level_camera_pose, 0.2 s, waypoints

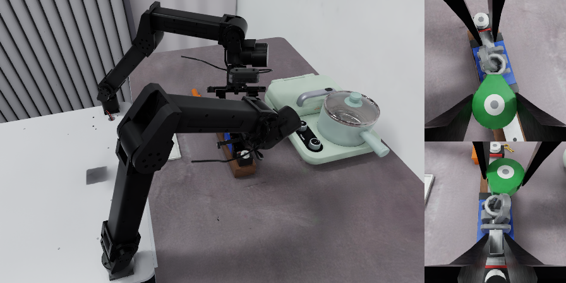R 79 579 582, -18 70 69, 96 -1 26, 17. L 67 565 670, 0 87 -49, -100 0 -1, 50. Camera 687, -1 71 70, 100 1 0
R520645395482570569596499526017 L517641418500587451400500499050

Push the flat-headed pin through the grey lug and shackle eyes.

R520643394482570569596498526029 L517641417500587451400500500038
